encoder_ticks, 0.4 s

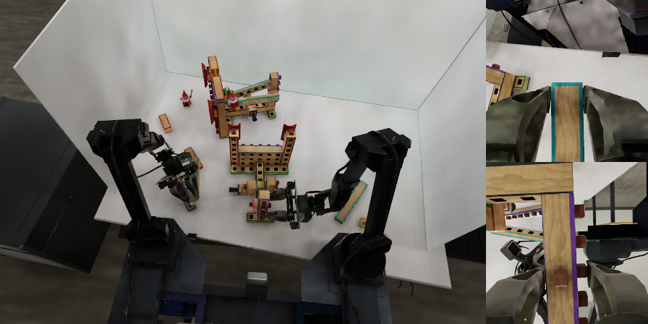R joints 19 24 68 108 75 -2, 144 -21 129, -7 96 -26, -100 -6 4, 43. L joints 9 17 44 -28 77 25, 165 217 107, -56 -54 -62, -22 83 -52, 31. Camera -197 31 996, 50 3 -87, 7 -100 1
2269,2319,2821,3274,2907,2029,43,2147,2241,2549,1728,2921,2331,31

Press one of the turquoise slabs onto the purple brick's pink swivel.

2268,2323,2831,3279,2903,2033,0,2118,2282,2546,1661,2955,2432,0
